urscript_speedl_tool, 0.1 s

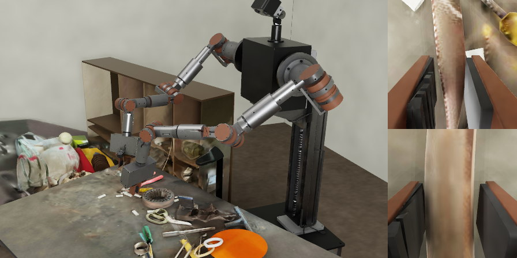R -325 854 1835, -11 97 -23, -91 0 41, 28. L -249 863 1614, -24 95 20, 67 0 75, 15. Camera 898, 0 34 94, 100 0 0

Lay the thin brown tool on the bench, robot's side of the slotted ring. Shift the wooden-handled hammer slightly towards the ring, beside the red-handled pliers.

speedl(in_tool([0.026, -0.005, 0.016, -0.16, -0.03, 0.59]), a=5) # right
rq_move(255) # right
speedl(in_tool([0.006, 0.035, -0.162, -0.03, 0.02, 0.01]), a=5) # left
rq_move(255) # left
